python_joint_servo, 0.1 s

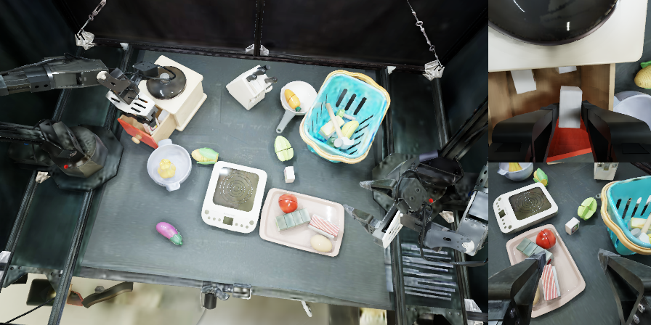R joints 74 -23 50 -55 91 124, -92 -258 192, 49 71 -50, 82 -57 -1, 60. L joints 40 -31 56 -13 51 -18, 98 284 86, -1 -27 -96, -43 -87 25, 21. Camera -299 -10 877, 36 2 -93, 9 -100 2
right.servo_j([1.289, -0.403, 0.877, -0.961, 1.588, 2.167])
right.gripper.move(0.060)
left.servo_j([0.697, -0.532, 0.983, -0.228, 0.892, -0.322])
left.gripper.move(0.021)

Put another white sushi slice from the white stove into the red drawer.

right.gripper.move(0.061)
left.servo_j([0.685, -0.462, 1.009, -0.233, 0.861, -0.325])
left.gripper.move(0.000)
